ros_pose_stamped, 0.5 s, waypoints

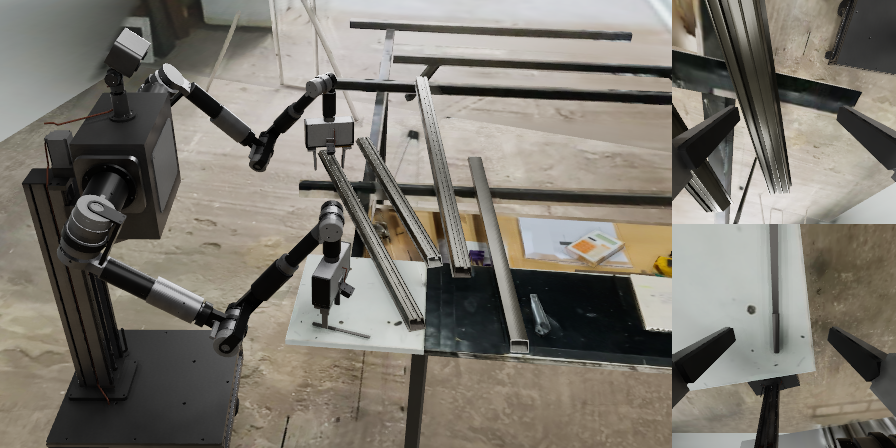R 603 -347 66, -1 0 -100, -31 -95 0, 82. L 587 369 67, 0 0 -100, -99 -15 1, 82. Base. Camera 625 -1683 1241, -1 83 -56, 100 1 0
right_pose: {position: {x: 0.6030, y: -0.3468, z: 0.0663}, orientation: {x: 0.987, y: -0.159, z: -0.004, w: 0.001}}
right_gripper: {position: 0.0820}
left_pose: {position: {x: 0.5867, y: 0.3694, z: 0.0666}, orientation: {x: 0.758, y: -0.652, z: -0.001, w: 0.003}}
left_gripper: {position: 0.0818}
base: {forward: 0.0000, left: 0.0000, turn_left: 0.000}

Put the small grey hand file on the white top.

right_pose: {position: {x: 0.6028, y: -0.3470, z: 0.0662}, orientation: {x: 0.987, y: -0.159, z: -0.005, w: 0.001}}
right_gripper: {position: 0.0759}
left_pose: {position: {x: 0.5866, y: 0.3694, z: 0.0666}, orientation: {x: 0.758, y: -0.652, z: -0.001, w: 0.003}}
base: {forward: 0.0012, left: 0.0005, turn_left: 0.005}
